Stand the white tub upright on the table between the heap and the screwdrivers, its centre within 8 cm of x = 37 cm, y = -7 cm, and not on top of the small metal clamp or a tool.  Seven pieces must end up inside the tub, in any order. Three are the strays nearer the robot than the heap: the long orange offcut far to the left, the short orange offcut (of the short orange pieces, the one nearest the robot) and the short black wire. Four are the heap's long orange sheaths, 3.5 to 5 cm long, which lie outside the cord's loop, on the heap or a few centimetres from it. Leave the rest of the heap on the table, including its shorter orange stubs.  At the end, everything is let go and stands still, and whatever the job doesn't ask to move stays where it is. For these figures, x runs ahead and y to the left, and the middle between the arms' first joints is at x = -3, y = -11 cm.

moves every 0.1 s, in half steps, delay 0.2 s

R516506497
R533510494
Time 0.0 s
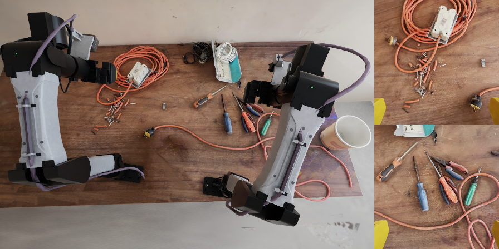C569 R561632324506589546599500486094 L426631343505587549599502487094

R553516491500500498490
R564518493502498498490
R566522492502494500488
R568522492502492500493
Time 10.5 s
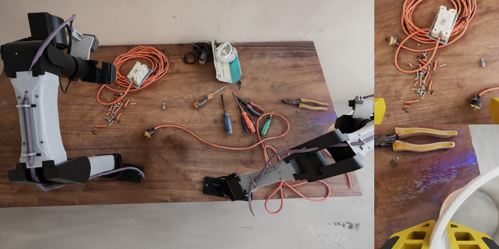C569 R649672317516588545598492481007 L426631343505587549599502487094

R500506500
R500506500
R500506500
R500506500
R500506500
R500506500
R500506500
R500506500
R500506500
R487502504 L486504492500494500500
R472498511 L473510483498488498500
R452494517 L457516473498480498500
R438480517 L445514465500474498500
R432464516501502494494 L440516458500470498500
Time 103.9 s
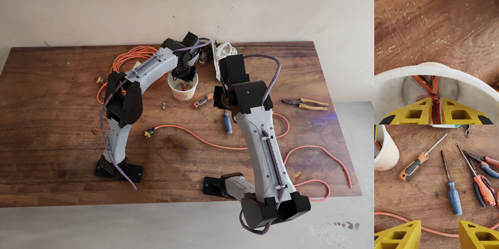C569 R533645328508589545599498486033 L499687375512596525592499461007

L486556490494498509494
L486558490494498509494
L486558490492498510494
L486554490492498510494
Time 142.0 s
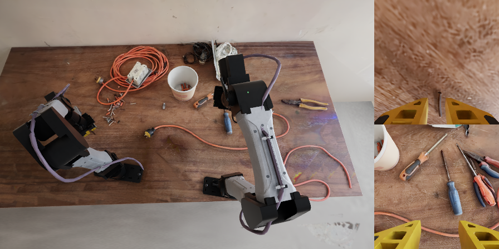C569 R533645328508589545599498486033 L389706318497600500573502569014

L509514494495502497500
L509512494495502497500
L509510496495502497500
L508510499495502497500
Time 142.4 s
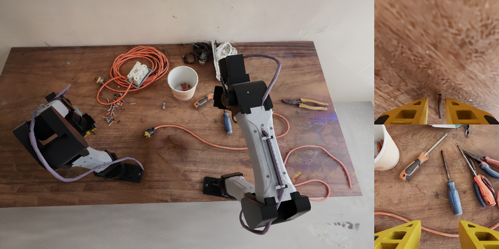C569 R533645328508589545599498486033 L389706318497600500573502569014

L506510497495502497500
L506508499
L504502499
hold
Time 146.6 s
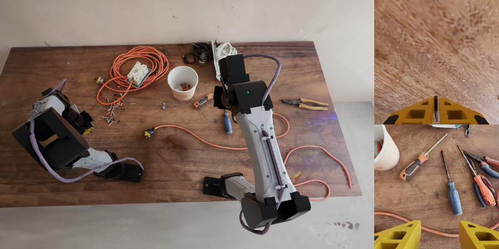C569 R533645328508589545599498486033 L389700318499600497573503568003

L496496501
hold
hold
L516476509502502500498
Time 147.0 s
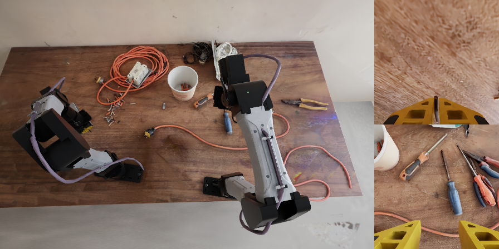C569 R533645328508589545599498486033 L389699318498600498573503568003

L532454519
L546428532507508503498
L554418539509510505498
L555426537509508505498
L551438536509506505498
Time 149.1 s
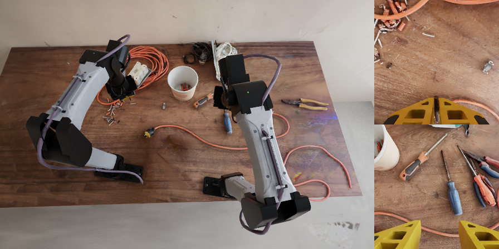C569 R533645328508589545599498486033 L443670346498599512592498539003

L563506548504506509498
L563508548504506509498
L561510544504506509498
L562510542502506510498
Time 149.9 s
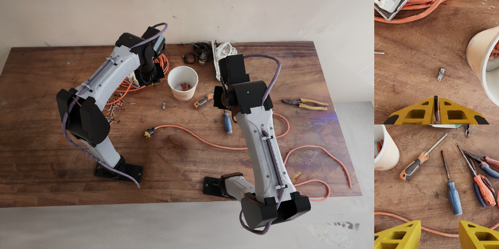C569 R533645328508589545599498486033 L467667359497598518596498527003

L564516541502508510498
L565518543502508512498
L565520543504508511498
L565522543504508511498
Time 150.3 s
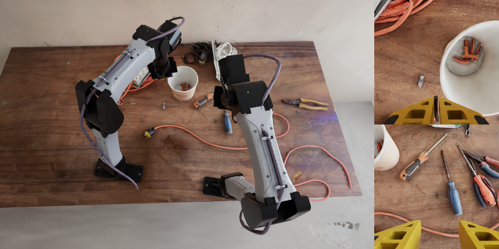C569 R533645328508589545599498486033 L479666366498598520598498521003

L560534542504508511498
L558548542504508509498
L542576531502506510498
L526592522500504510498
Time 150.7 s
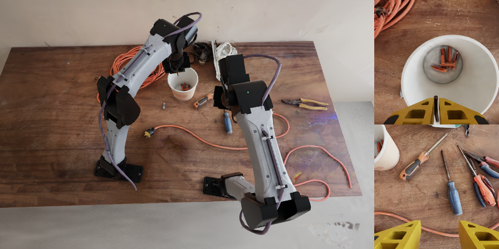C569 R533645328508589545599498486033 L491667373498597524599498515003

L508604511498502513498
L494612499493500516498
L488596492493500516498
L488582492494500513498
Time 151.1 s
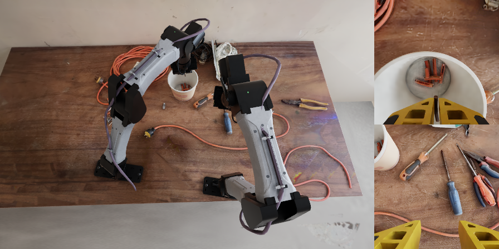C569 R533645328508589545599498486033 L496677376499596526599497513003

L491574494496500511498
L491568494496500511498
L490554492496500511498
L490550492495500509498
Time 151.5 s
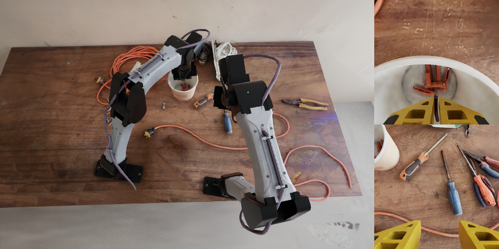C569 R533645328508589545599498486033 L496686376498597525599498513003

L491550494497500509498
L490552492497500509498
L488550492496500511498
L488540492496500511498
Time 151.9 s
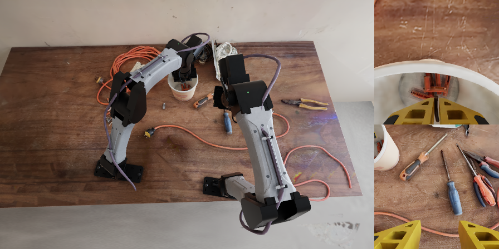C569 R533645328508589545599498486033 L496689376498597526599498513003

L491540494497500509498
L491546494497500509498
L488544492496500511498
L488538490496500511498
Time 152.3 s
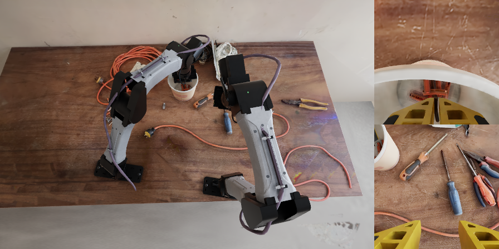C569 R533645328508589545599498486033 L496691376498597526599498513003

L488534492496500511498
L490536492495500509498
L490536492495500509498
L488534492496500511498
L491532494497500509498
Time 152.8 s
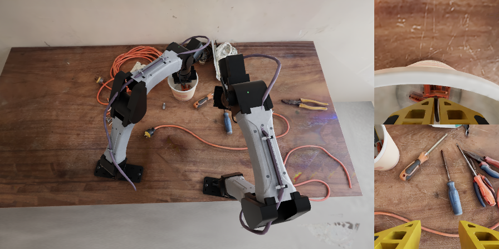C569 R533645328508589545599498486033 L496692376498597525599499513003

L493526495497500507498
L495518497
L498508500
hold
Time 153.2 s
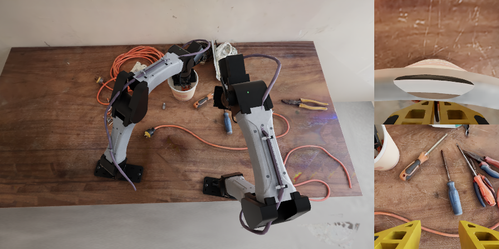C569 R533645328508589545599498486033 L494695375494597524599502513003

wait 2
L500500500500500500514
L500500500500500500513
L500500500500500500509
hold
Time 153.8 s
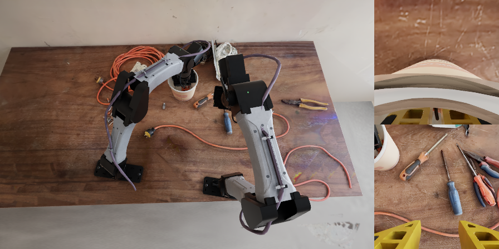C569 R533645328508589545599498486033 L494696375494597524599503513015

hold
hold
L502476502506500497500
L505450505509500492500
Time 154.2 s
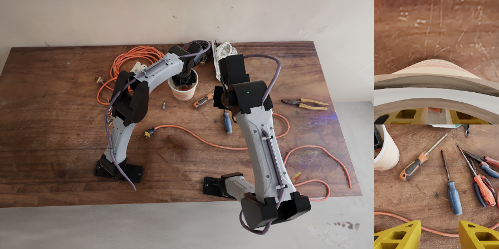C569 R533645328508589545599498486033 L494696375494597524599503513015

L505412505509500492500
L505374503509500492500
L505338507517504491500
L503328504520508488500
L489348484521512490500
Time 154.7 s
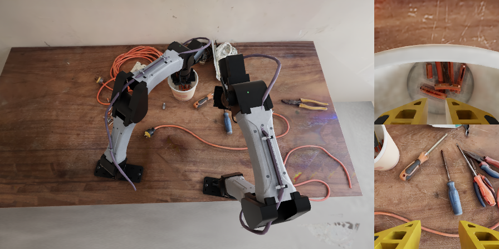C569 R533645328508589545599498486033 L493687374492597522599505513015

L478364469523514492500
L465388453521516494515
L457414443518518499515
L458432445514516500520
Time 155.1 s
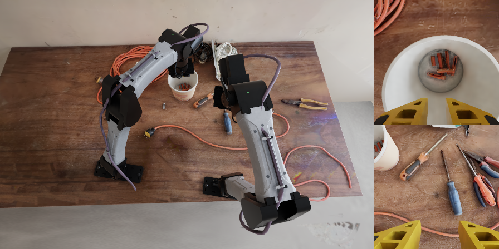C569 R533645328508589545599498486033 L490670369496596529600501509022

L463440450512516500513
L468446459512514500506
L474450466512512498510
L479454471512510498510
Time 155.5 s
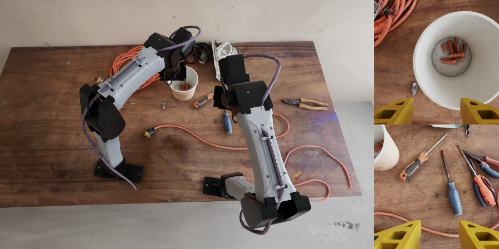C569 R533645328508589545599498486033 L484664361497594533600503502042

L482458477510508498505
L486462480510508498500
L487464482509506496500
L487464482509506496505
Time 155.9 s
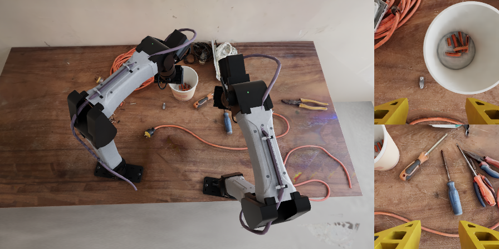C569 R533645328508589545599498486033 L482661358497594535600503499051

L487462482509506496505
L487462482509506496500
L490464488508506497500
L494468491508504497500
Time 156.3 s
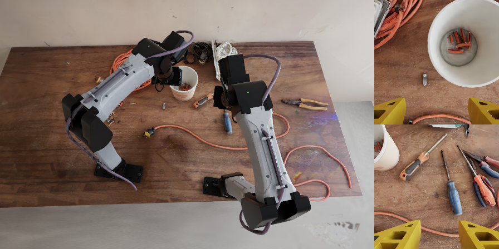C569 R533645328508589545599498486033 L480660355498593536600504497056

L495472493508504497500
L495472493508502497500
L495472495508502497500
L495470495507502495500
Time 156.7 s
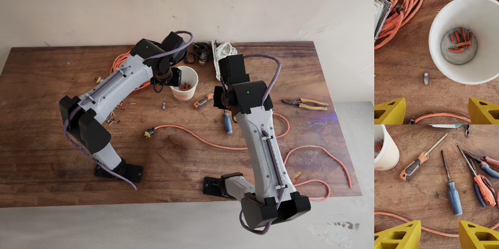C569 R533645328508589545599498486033 L480660355498593536600504496056

L497474494505502495500
L497484496
hold
hold
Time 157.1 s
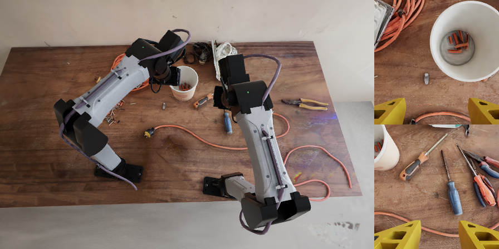C569 R533645328508589545599498486033 L479656354500592540600502495056

hold
hold
hold
hold
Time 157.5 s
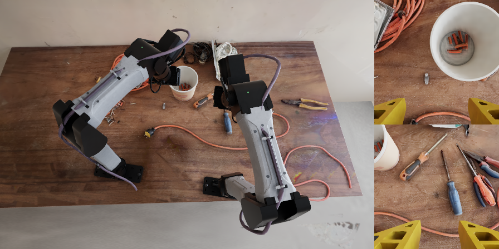C569 R533645328508589545599498486033 L479656354500592540600502495056

hold
hold
hold
hold
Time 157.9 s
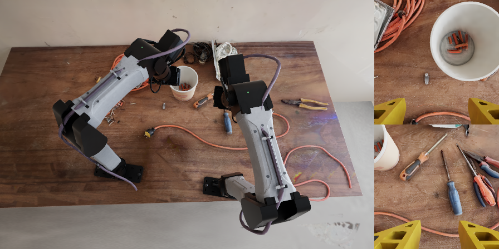C569 R533645328508589545599498486033 L479656354500592540600502495056

hold
hold
hold
hold
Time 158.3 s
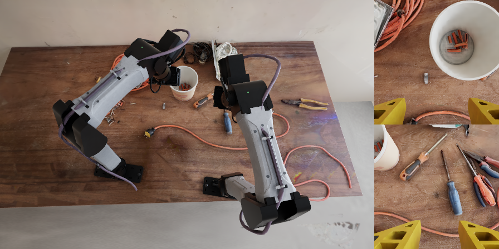C569 R533645328508589545599498486033 L479656354500592539600502495056

done
